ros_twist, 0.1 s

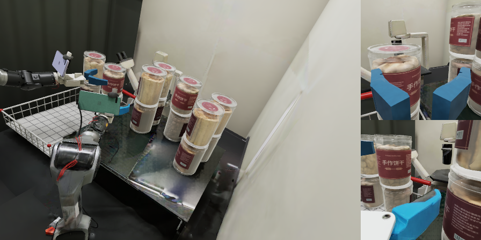R 456 -12 282, 89 46 -4, 46 -89 0, 120. L 511 112 350, 88 -46 9, -46 -89 0, 119. Camera -252 -529 800, 84 21 -51, 39 -87 29

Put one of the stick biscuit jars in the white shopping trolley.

right_twist: {linear: {x: -0.069, y: -0.111, z: 0.058}, angular: {x: 0.05, y: -0.03, z: -0.10}}
right_gripper: {position: 0.120}
left_twist: {linear: {x: -0.069, y: -0.055, z: 0.050}, angular: {x: -0.01, y: -0.03, z: -0.08}}
left_gripper: {position: 0.120}
